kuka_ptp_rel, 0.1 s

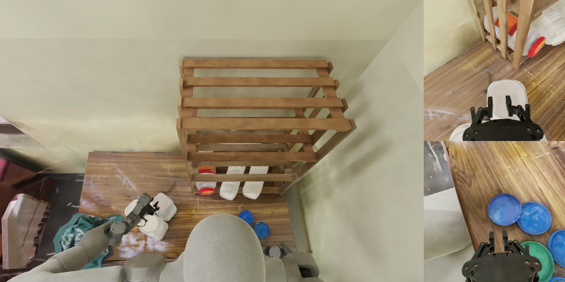R joints -35 34 -22 -91 -13 -9 33, 126 -111 88, 21 68 -70, 96 -29 0, 15. L joints -19 93 78 -112 -56 -14 4, 317 323 280, 66 -38 -65, -57 -82 -10, 24. Camera 43 40 1412, 49 -1 -87, -1 -100 1

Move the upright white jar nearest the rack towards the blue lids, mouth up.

R: PTP_REL {A1 1.07, A2 -0.40, A3 -0.97, A4 0.60, A5 -0.91, A6 0.13, A7 0.73}
L: PTP_REL {A1 -0.07, A2 0.21, A3 0.00, A4 0.34, A5 -1.88, A6 -0.10, A7 -0.97}
L: GRIP(23.9)
